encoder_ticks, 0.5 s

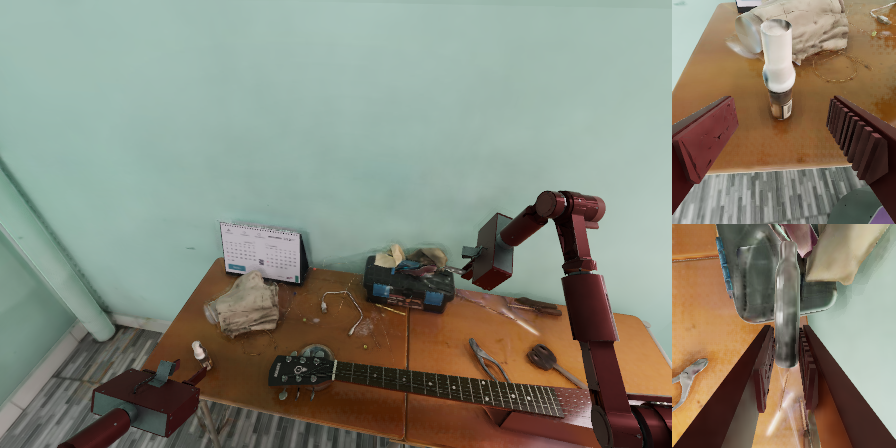R joints 145 -74 -91 -71 25 104 -69, 654 -362 151, 29 17 -94, 90 -38 21, 15. L joints 99 86 -73 -114 2 45 -1, 455 318 76, 77 -23 -60, -29 -96 0, 60. Base. Camera 102 1 781, 77 -3 -64, -3 -100 0
3697,1211,1009,1244,2330,3230,1262,15,3178,3031,1221,751,2069,2562,2034,60,0,0,2048

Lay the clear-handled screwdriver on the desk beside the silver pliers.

3547,1232,1062,1014,2275,3286,1487,8,3178,3031,1221,750,2070,2562,2034,60,0,0,2049
